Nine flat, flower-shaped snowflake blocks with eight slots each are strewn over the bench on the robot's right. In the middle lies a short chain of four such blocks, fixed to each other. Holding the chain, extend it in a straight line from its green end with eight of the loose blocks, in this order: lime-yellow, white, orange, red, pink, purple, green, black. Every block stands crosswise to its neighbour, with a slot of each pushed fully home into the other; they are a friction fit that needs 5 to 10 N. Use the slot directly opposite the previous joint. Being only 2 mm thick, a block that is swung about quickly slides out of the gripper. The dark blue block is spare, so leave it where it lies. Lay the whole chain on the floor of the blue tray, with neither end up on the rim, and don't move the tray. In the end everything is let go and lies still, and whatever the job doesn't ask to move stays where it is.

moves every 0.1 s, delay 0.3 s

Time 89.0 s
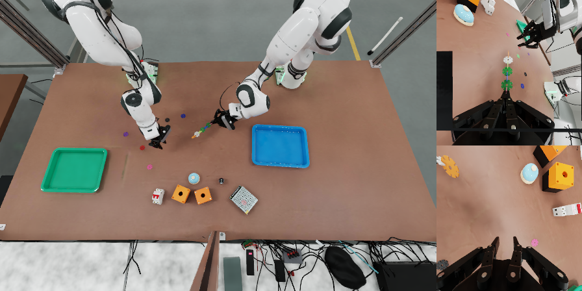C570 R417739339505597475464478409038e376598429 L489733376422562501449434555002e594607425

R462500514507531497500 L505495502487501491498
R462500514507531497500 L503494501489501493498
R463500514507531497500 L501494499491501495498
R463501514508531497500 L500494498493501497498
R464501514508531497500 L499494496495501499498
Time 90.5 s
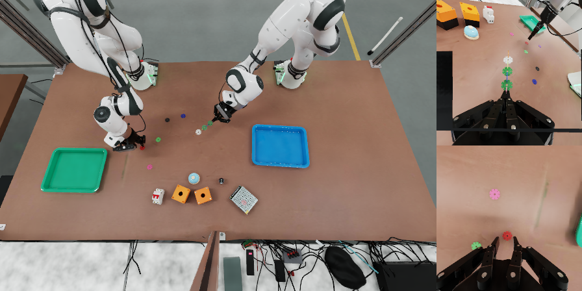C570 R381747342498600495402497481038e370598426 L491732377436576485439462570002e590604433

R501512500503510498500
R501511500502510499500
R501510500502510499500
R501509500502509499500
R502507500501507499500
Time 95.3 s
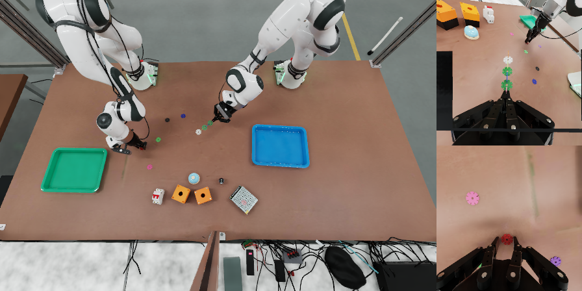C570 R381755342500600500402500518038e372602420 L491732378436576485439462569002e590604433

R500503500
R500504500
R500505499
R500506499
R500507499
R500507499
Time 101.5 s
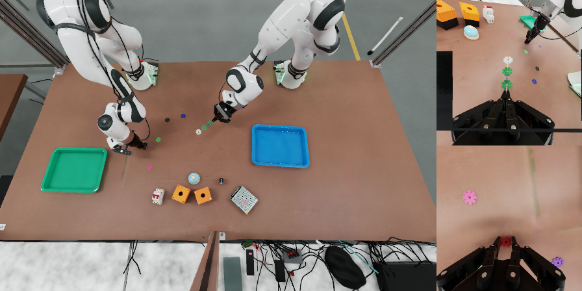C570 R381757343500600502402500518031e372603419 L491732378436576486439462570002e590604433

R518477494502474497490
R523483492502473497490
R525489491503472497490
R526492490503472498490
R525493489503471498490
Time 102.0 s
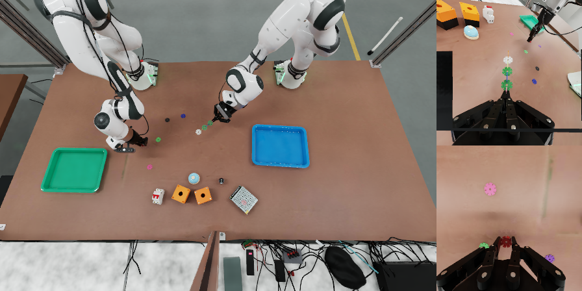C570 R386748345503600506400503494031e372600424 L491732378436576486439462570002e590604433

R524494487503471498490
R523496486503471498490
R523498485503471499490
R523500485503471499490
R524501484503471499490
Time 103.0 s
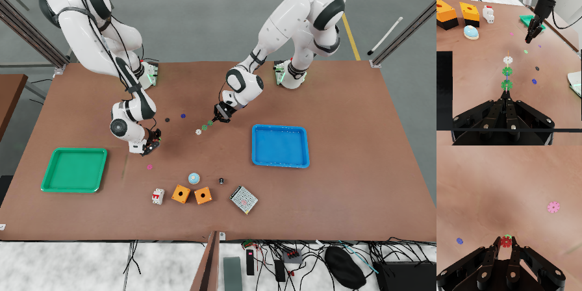C570 R409741348504598520427516433031e375601422 L491732378436576486439462570002e590604433

R527501483502471499490
R527501483503471499490
R528501483503471499490
R527502482503471498490
R527502482503471498490
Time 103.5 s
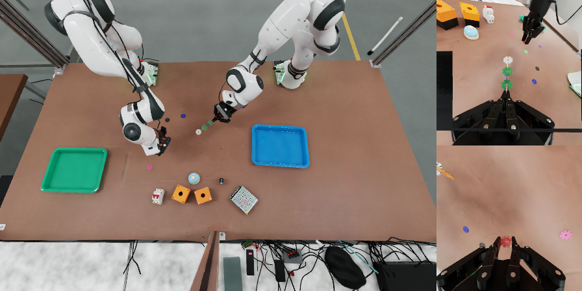C570 R420738349500597525456523413031e378604418 L491732378436576486439462570002e590604433

R527502481502471498490
R528502481502471498490
R528502481502471498490
R529502482502472498490
R529502481503472498490
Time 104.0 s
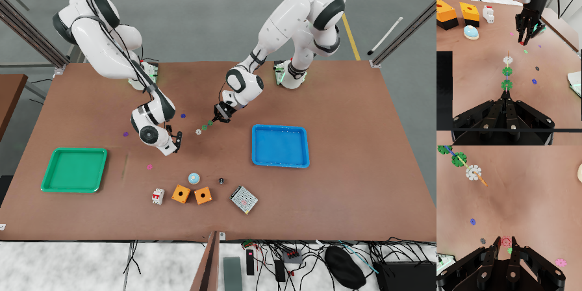C570 R431735350494595530489529405031e382609414 L491732378436576486439462570002e590604433

R529502481503472498490
R529503480502472498490
R529503480502472498490
R529503480502472498490
R527503480502474498490
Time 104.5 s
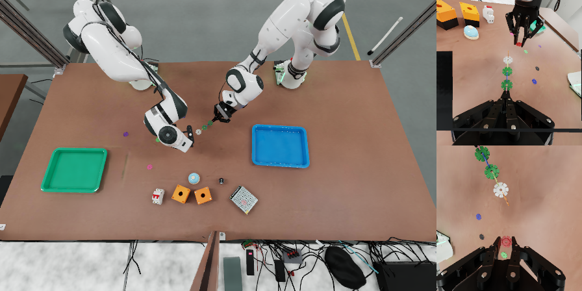C570 R442733350488594532521534408031e387613411 L491732378436576486439462570002e590604433

R520505480501481498490
R516506481500486499490
R512507482500489499490
R511507484499491500490
R510507484499492500490
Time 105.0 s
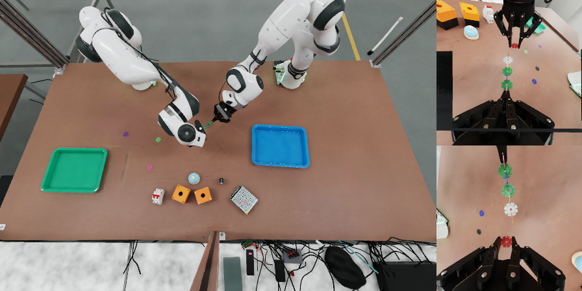C570 R453730351481593531551536422031e393619408 L491732378436576486439462570002e590604433

R508507484498494500490
R507507485498495500490
R506507486498497501490
R506507488498498501490
R505508487
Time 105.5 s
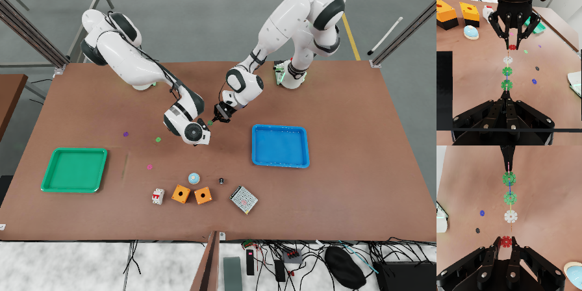C570 R457730351480593531559537428031e395622407 L491732378436576486439462570002e590604433

R503508486
R501508484
R500508483
R500508483
R500508483
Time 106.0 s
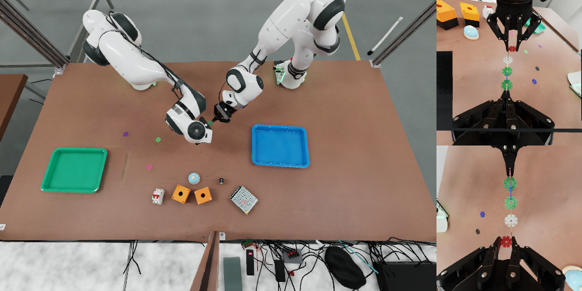C570 R459730353479593531560537429031e396622407 L491732378436576486439462570002e590604433

R501508485
R501506490
R501503494
R501499498
R500497500
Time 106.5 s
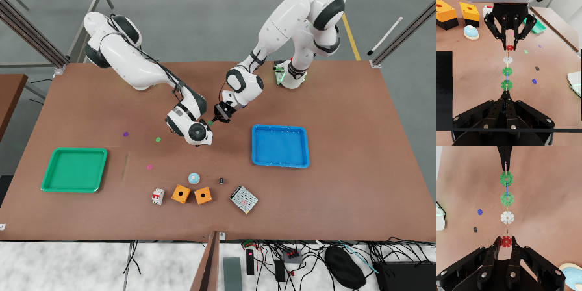C570 R459731350478593529561536429031e397624406 L491732378436576486439462570002e590604433

R500496502
R499498503
R498499503
R497499502
R497499502
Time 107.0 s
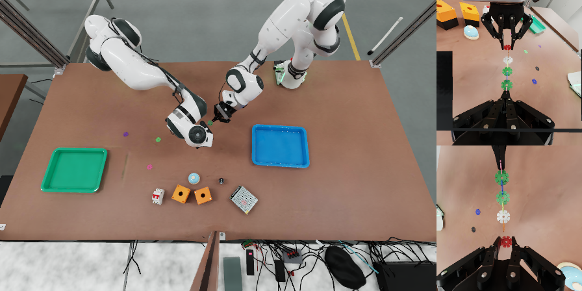C570 R460732348479593529560536429031e397626404 L491732378436576486439462570002e590604433

R497499502
R497499502
R497499502
R499498503e499496502
R501498506e499495503
R503497507e499495503
R503498506e500496503
R502498505
R500499503
R500500502
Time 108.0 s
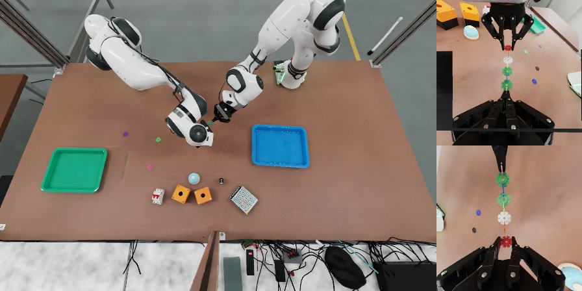C570 R460732349478593529560536429031e397626405 L491732378436576486439462570002e590604433

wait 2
R501500502
R502499502
R503499502
R504500502
R505500502
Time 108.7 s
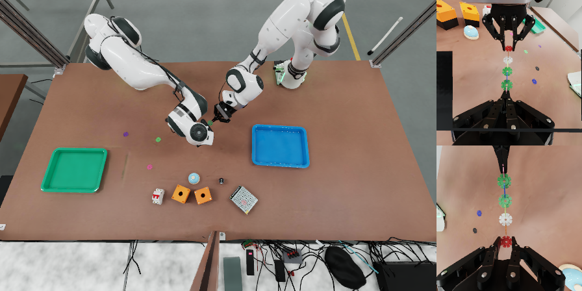C570 R460732350478593529560537429031e397625405 L491732378436576486439462570002e590604433

R505501502
R505501502
R505501502
R505501502
R505501502
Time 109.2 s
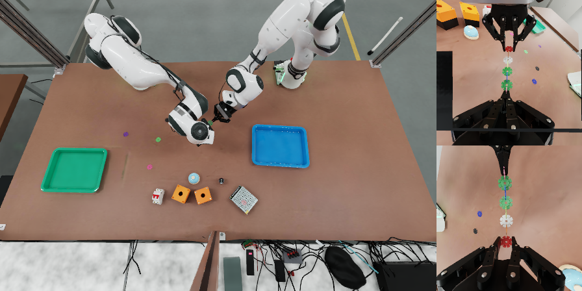C570 R461731351478593529560537429031e397625406 L491732378436576486439462570002e590604433

R504501501
R504501501
R503501500
R503501500
R503501500
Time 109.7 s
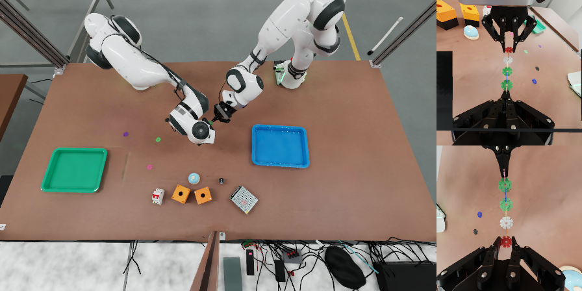C570 R462731351478593529560536429031e397625406 L491732378436576486439462570002e590604433

R503501500
R503501500
R503501500
R503501500
R503501500
R502501500
R502501500
R502501500
R502501501
R503501502
R504501503
R505501504
R506501505
R506501505
R507502506
R507502507
R508502507 L499499499
R508502507 L499498499
R508502507 L499498498
R508502507 L498498498
R508502507 L498498498
R508501507 L498498498
R507501507 L498498498
R507501506 L498498498
R507501506 L498498498
R507501506 L498498498
R507501506 L498498498
R507501506 L498498498
R507501506 L498498498
R507501506 L498498498
R507501506 L498498498
R508501507 L498497498
R508501507 L498497498
R509501508 L498498498
R510501509 L498497498
R510501508 L498497498
R509501508 L497497498
R509501508 L497497497
R509501508 L497496497
R509501508 L497496497
R509501508 L497496497
R509501507 L497496497
R509501507 L497496497
R508501507 L497496497
R508501507 L497496497
R508501507 L497496497
R508501507 L497496497
R508501507 L497496497
R509501508 L497496497
R509501508 L497496497
R510501509 L497496497
R510501509 L497496497
R510501509 L496496497
R510501509 L496496497
R510501509 L496495497
R510501508 L496495496
R510501508 L496495496
R510501508 L496495496
R510501508 L496495496
R510501508 L496495496
R509501508 L496495496
R509501508 L496495496
R509501508 L496495496
R509501508 L496495496
R509501508 L496495496
R509501508 L496495496
R508501507 L496495496
R507501506 L496495496
R505501504 L496495496
R503501502 L496495496
R501501500 L496495496
R499501498 L496495496
R498501497 L496495497
R497501496 L497496497
R497500495 L498498498
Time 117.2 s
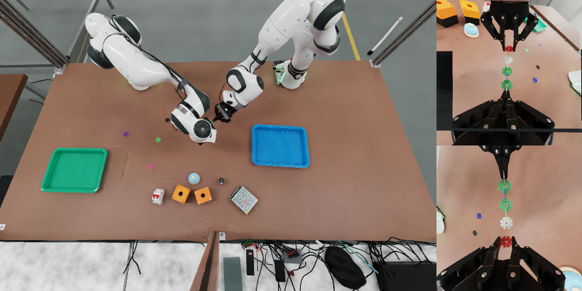C570 R463731352478593528560536428031e398625406 L492733378437576486439462569002e590604433

R498500496
R498500496
R499500497 L502502501
R500500497 L502502501
R500500497 L502502501
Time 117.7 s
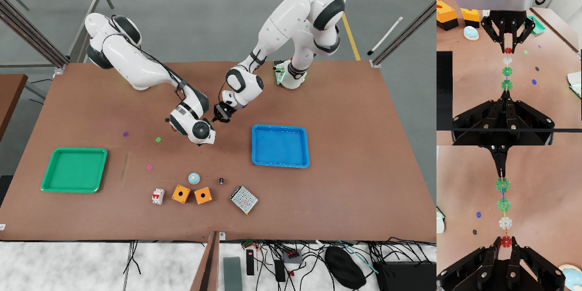C570 R462732351477593528559536428031e398625406 L491731377436575485439462570002e590604433

R500500497 L502502501
R500500497 L502502501
R500500497 L502502501
R500500497 L502502502
R500500498 L502502502
L502503502
L502503503
L502503503
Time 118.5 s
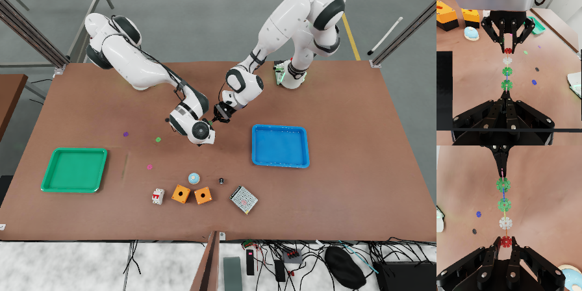C570 R462732351478593528560536429031e398625406 L491731377436575485439462570002e590604433

L501502503
R498499500 L501502503
R498499500 L501502503
R498498501 L502502503
R498499500 L502502503
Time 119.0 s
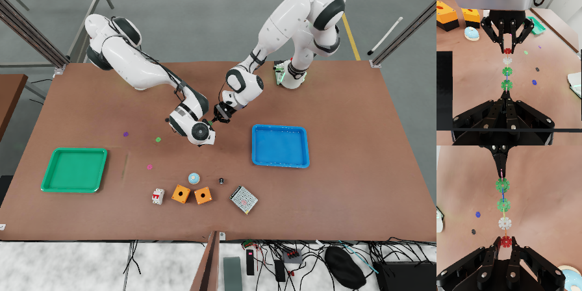C570 R462732350479593529560536429031e398626405 L491731377436575485439462569002e590604433

L501502503
L501501502
hold
hold
hold
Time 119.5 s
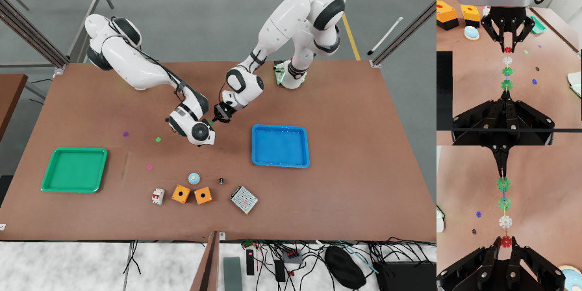C570 R462732350478593529560536429031e398626405 L491732377436576485439462569002e590604433

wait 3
R500501500
R501502500
R501502500
R502502501
R503502501
R504501502
R505501503
R506501503
R506501503
R506500503
R505500502
R504500502
R504500502
R504500502
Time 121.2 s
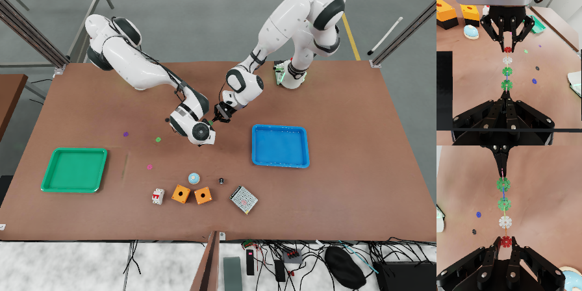C570 R462732351478593529560536429031e398626405 L492732378436576486439462570002e590604433

R504500501
R503501501
R502501500
hold
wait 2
R502501501
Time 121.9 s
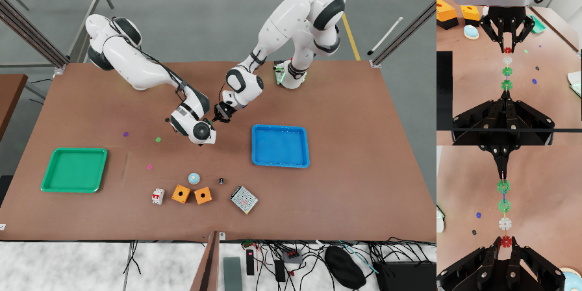C570 R463732351478593529561536429031e398626405 L492732378436576486439462570002e590604433

R503501502
R504501503
R505501504
R506501504
R506501505
R507501506
